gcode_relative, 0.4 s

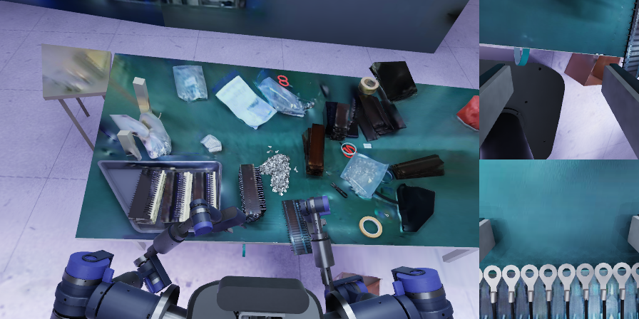R 413 -323 18, 6 -38 -92, -99 -17 0, 86. L 349 48 163, 10 -44 -89, 18 -87 45, 55. Camera -99 46 1339, 56 1 -83, 4 -100 2

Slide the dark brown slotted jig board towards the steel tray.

T1 G91 G1 X-8.3 Y21.4 Z-0.8 A-0.2 B0.1 C-5.1 S85.9
T2 G91 G1 X-7.4 Y-7.6 Z-1.7 A-1.1 B0.0 C0.6 S48.3
